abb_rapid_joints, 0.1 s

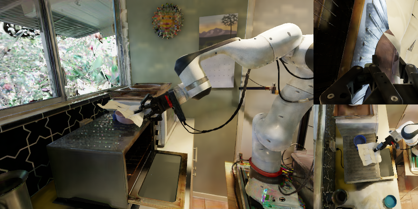R joints -2 -28 20 -143 108 160 -18, 541 181 306, 76 51 -40, 33 23 91, 34. Camera 224 762 512, 36 -91 -23, -93 -36 -3
MoveAbsJ [-1.9,-27.7,20.0,-143.5,107.6,159.9,-18.4], vmax, fine, tool0;
g_MoveTo 34.0;

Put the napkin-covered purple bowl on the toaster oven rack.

MoveAbsJ [1.8,-37.2,20.4,-150.9,107.3,161.5,-13.7], vmax, fine, tool0;
g_MoveTo 33.6;
